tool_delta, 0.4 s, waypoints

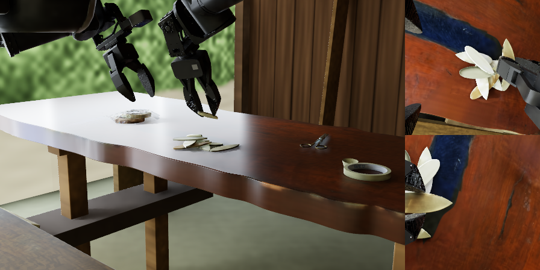R 13 218 1241, 30 91 28, 88 -15 -45, 29. L -154 197 1297, 47 86 -22, -41 -1 -91, 92. Camera 300, 0 22 98, 100 0 0

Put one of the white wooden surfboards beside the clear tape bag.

R505507495501501498489 L500500500500500500500
